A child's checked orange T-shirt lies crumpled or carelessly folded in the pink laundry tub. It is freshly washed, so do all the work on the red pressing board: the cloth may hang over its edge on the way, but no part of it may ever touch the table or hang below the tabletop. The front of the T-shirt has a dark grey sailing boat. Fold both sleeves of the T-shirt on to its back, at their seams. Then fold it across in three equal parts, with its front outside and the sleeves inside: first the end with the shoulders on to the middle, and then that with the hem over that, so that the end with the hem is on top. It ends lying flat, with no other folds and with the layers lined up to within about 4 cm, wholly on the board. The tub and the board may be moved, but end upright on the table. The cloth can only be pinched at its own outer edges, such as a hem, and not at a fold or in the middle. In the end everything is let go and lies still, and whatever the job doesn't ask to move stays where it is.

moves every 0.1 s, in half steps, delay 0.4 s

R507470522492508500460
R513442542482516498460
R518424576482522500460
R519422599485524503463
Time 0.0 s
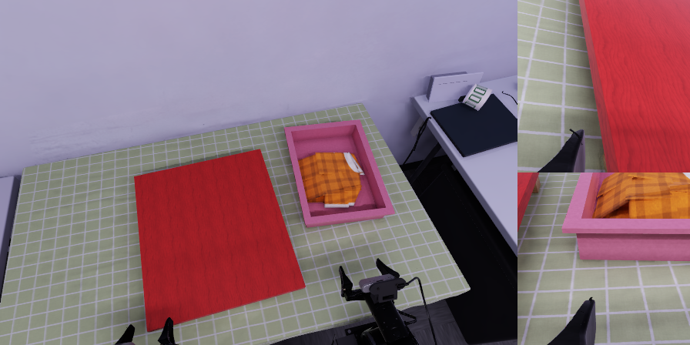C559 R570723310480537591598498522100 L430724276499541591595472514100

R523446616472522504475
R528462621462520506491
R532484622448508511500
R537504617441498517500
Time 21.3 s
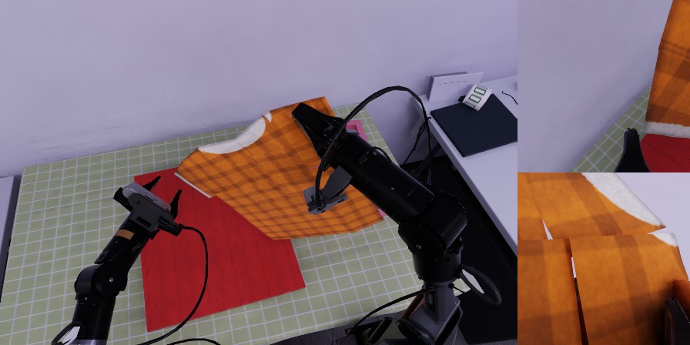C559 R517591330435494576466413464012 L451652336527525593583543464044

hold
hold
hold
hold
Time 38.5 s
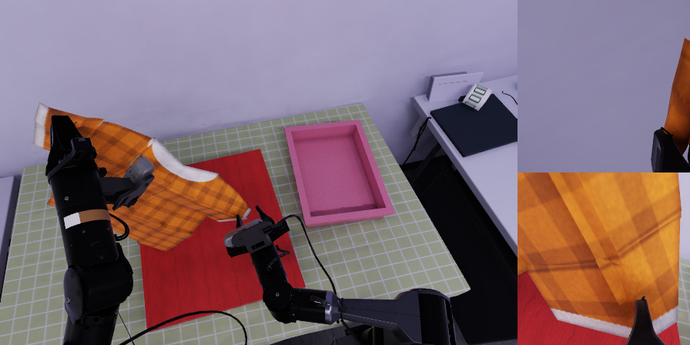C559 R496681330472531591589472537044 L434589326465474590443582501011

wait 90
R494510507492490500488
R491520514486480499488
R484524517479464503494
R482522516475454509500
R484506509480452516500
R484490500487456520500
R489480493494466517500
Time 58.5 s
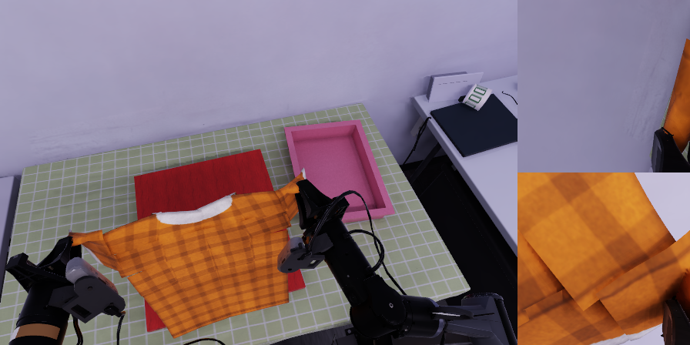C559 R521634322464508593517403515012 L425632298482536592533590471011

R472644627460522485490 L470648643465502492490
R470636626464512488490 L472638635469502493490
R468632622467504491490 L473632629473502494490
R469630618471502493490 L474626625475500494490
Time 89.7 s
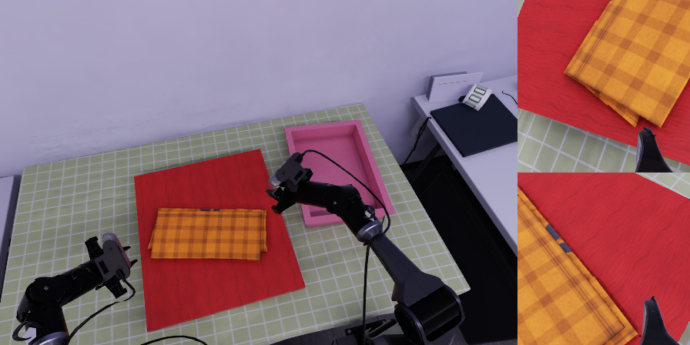C559 R512694355441566546559497580034 L422697313532573560553538424028

hold
hold
hold
hold
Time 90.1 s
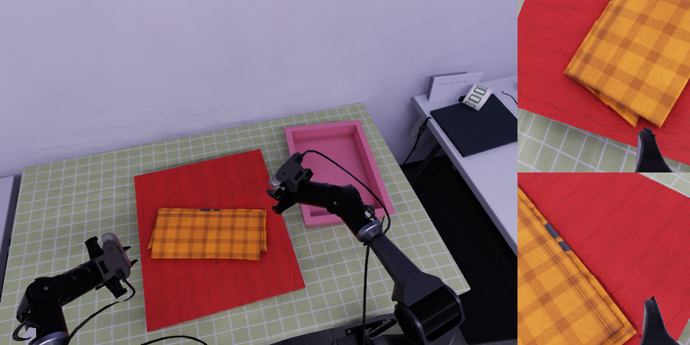C559 R513694355441566546560497580034 L422697313532573560553538424028

hold
hold
hold
hold
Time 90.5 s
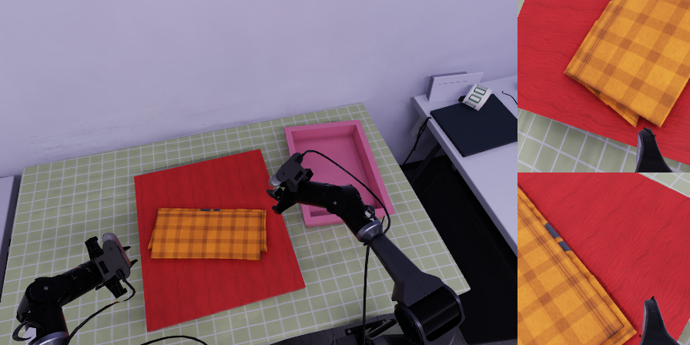C559 R513694355441566546560497580034 L422697313532573560553538424028

hold
hold
hold
hold
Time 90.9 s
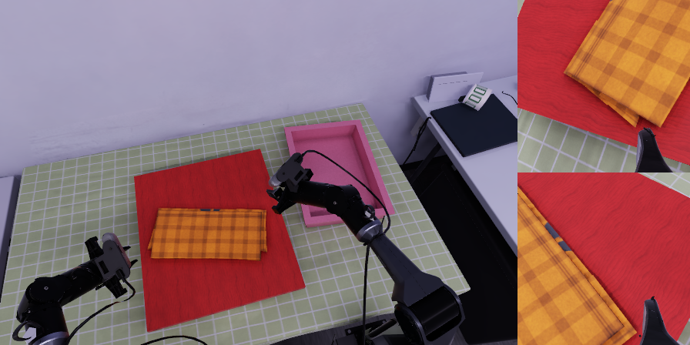C559 R513694355441566546560497580034 L422697313532573560553538424028

done
